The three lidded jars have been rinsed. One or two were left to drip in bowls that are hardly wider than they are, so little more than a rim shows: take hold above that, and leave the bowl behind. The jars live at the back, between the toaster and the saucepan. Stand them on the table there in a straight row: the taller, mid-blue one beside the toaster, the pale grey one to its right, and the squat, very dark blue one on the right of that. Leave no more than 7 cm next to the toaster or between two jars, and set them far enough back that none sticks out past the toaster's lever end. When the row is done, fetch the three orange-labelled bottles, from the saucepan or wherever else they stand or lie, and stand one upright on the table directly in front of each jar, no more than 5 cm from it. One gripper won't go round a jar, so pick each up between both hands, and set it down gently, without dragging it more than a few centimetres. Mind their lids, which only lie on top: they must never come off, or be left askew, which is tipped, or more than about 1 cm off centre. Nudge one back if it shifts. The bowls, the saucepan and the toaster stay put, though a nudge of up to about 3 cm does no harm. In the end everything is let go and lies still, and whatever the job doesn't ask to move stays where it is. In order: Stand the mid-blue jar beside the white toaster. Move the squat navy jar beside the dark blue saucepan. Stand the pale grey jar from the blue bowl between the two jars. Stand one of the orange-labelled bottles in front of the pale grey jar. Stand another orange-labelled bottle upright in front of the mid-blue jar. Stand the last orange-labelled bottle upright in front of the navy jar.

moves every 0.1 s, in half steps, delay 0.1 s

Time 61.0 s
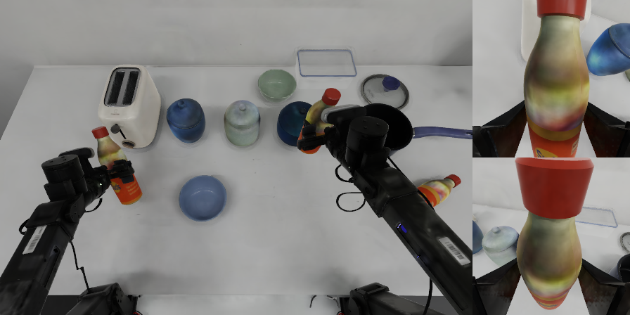C563 R554633345478544587597501524065 L427658329509566574597478508064

R446520490497488499490 L547466531535512503490
R439522490497486499490 L554466534539512505490
R446518490498488501490 L547468529534512504490
R445520493500488500490 L547464531535512503490
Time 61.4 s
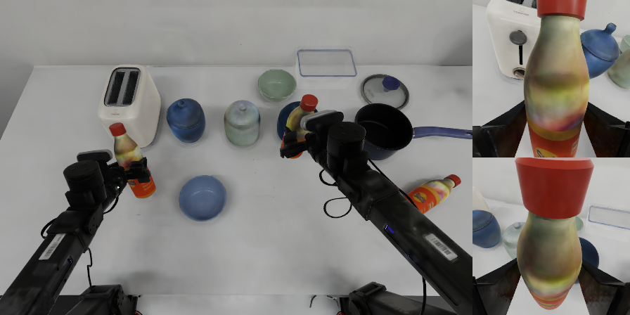C563 R542636343470545584594501533065 L437656332515554583598480496064

R438522493500486500490 L552466533539512505490
R446522495500488500490 L547468529537512505490
R445524496500486500490 L549464530538512504490
R440524499500486500490 L554462534541512504490
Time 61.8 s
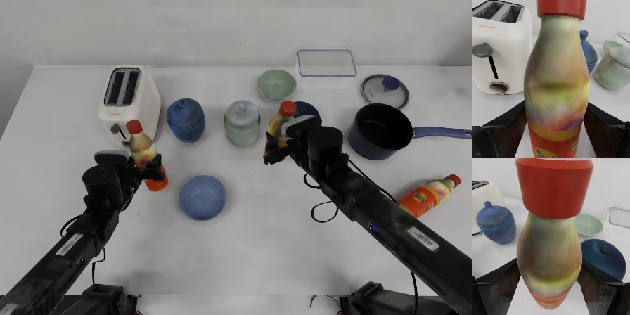C563 R531639342462544581591502542065 L447656336521542588598484485064

R446522497500486500490 L549464528537512502490
R445522500500486500490 L548464526540512503490
R438524504503486501490 L552468528543512503490
R445522503502486499490 L549470523537512502490
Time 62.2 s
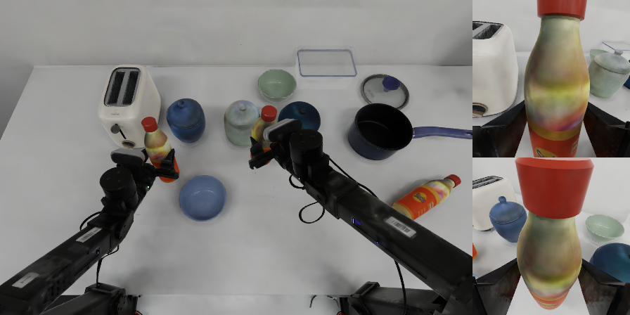C563 R520644342455545577587502549065 L456655340527529592596490474064

R450526504502486499490 L542472520537510502490
R457526507503488501490 L538478521536510500490
R460528505503488501490 L534482516532508501490
R471528503503490501490 L523482509528506499490
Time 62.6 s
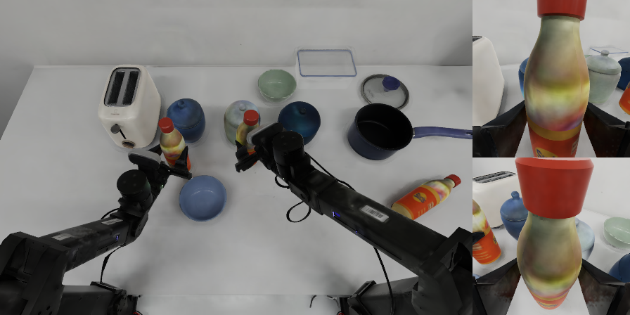C563 R511649343449544574583502556065 L464657344534517593594496466064

R481526503503494501490 L516486506525506498490
R488524503 L509488503521504499490
R494526499 L507490500516502499490
R499524498 L503488498513502498490
